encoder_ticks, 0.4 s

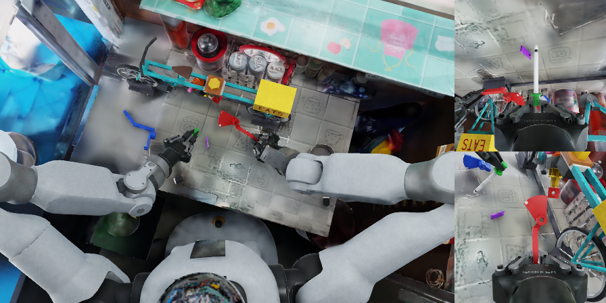R joints 61 42 -132 135 82 -10 26, 399 -139 90, 54 35 -77, 79 -53 31, 11. L joints 125 54 -51 -139 71 28 37, 410 38 140, 63 -49 -60, 58 81 -5, 12. Camera 160 -41 1182, 17 -1 -98, -6 -100 0
2746,2526,541,3580,2984,1934,2343,11,3466,2668,1463,471,2852,2364,2466,12

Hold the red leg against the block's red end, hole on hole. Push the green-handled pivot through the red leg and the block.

2540,2554,637,3555,2906,2047,2521,0,3425,2762,1524,473,3083,2241,2552,0
